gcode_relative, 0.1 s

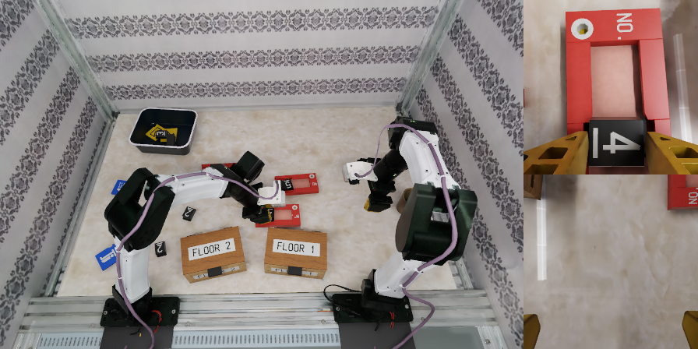R 279 -307 134, -2 32 -95, 100 6 0, 88. L 276 -40 31, -3 -53 -85, -100 4 1, 33. Camera -167 -41 893, 56 2 -83, -1 -100 -3

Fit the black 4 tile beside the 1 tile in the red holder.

T2 G91 G1 X-0.1 Y0.0 Z0.9 A0.0 B0.0 C0.0 S26.8
